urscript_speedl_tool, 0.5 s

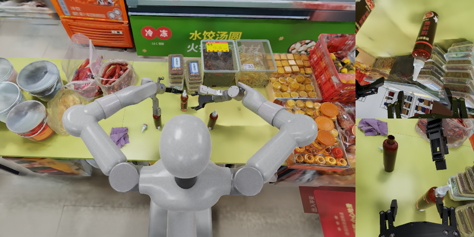R 102 1023 678, -79 58 20, 3 -28 96, 69. L -2 1004 739, 56 70 45, -81 33 49, 70. Camera 1258, 1 88 48, 100 -1 0

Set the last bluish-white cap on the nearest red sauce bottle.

speedl(in_tool([0.050, -0.021, -0.023, 0.03, -0.07, -0.08]), a=5) # right
rq_move(0) # right
speedl(in_tool([-0.008, 0.006, -0.030, 0.05, -0.04, -0.13]), a=5) # left
rq_move(1) # left
